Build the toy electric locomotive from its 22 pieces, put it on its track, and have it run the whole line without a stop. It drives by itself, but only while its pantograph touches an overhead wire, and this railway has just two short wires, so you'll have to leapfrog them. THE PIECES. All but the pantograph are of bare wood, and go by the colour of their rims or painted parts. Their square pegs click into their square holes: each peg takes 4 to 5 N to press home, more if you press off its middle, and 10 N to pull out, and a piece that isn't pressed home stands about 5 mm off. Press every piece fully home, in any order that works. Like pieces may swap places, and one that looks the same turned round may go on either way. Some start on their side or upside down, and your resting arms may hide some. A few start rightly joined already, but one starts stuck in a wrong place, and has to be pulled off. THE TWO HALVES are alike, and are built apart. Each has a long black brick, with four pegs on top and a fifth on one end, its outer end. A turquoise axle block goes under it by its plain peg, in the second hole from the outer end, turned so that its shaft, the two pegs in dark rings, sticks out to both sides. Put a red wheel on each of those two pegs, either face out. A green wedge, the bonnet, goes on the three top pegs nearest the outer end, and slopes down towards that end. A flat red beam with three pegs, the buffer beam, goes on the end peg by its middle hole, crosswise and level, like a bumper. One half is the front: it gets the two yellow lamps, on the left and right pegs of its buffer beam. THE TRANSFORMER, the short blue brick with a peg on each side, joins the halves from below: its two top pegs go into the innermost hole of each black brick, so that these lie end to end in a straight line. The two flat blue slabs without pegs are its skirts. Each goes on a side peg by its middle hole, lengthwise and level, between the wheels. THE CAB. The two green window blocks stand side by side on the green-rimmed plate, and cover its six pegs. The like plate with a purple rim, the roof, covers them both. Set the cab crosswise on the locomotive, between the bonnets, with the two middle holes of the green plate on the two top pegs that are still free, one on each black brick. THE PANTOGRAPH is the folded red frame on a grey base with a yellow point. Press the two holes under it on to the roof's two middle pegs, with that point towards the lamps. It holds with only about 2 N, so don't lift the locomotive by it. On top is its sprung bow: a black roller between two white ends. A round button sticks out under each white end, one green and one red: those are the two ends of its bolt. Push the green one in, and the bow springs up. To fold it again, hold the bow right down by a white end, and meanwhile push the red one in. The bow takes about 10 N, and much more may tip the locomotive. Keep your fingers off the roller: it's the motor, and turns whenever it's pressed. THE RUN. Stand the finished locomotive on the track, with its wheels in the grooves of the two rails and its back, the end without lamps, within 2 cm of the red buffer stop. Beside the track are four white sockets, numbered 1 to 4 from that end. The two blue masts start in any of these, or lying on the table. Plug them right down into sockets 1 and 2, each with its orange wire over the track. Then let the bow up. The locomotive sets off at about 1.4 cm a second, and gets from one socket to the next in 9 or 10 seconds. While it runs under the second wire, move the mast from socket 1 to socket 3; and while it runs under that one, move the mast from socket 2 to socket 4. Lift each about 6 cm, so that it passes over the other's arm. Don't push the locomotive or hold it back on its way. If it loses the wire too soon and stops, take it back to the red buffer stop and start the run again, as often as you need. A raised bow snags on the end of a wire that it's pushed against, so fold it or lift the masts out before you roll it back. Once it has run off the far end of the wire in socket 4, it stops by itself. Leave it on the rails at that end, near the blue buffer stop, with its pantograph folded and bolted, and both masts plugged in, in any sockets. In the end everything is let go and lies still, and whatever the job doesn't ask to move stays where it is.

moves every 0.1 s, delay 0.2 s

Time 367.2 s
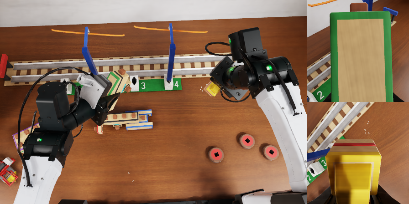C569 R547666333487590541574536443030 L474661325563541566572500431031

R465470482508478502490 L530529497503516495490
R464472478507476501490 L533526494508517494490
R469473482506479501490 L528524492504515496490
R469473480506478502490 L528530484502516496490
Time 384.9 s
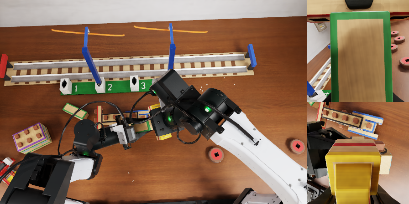C569 R504668303464592519589528535030 L498683307596503528526530408031

R502487499503500503490 L496512501494497501490
R502487499503500503490 L496512501494497501490
R502487499503500503490 L496512501494497501490
R502487499503500503490 L497512501494497502490
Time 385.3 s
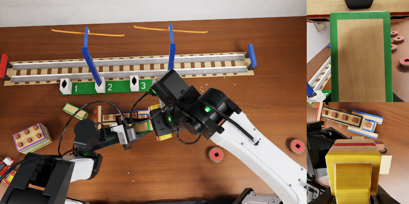C569 R504668303464592518590528535030 L498684307596503528526530408031

R503487499503500503490 L496512501494497502490
R502487499503500502490 L496511501494497502490
R501488499502500502490 L496511502494496501490
R502489500502500502490 L496512502494496502490
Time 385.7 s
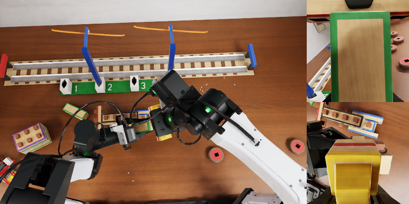C569 R504667303464591519590528535030 L498683306596502528526530408031

R501489501503500502490 L496513502494496502490
R501489500503500502490 L496513502494496502490
R501489500503500502490 L496513503494496502490
R502489501503500502490 L496513502494496502490
R502489501503500502490 L496513502494496502490
R502489500503500502490 L496513502494496502490
R501489500503500502490 L496513503494496502490
R501489500503500502490 L496513502494496502490
R502489501503500502490 L496512502495496501490
R502489501503500502490 L496512502495496501490
R502489501503500502490 L496513502494496502490
R501489500503500502490 L496513501493496502490
R501489500503500502490 L496512501494496502490
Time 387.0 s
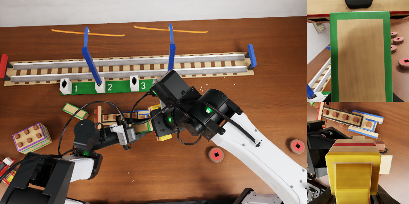C569 R504667303464591519590528535030 L498683306596502527525531408031

R502489501503500502490 L496512502494496501490
R502489501503500502490 L496512502495496501490
R501489500503500502490 L496513502494496502490
R501489500503500502490 L496513501494496502490
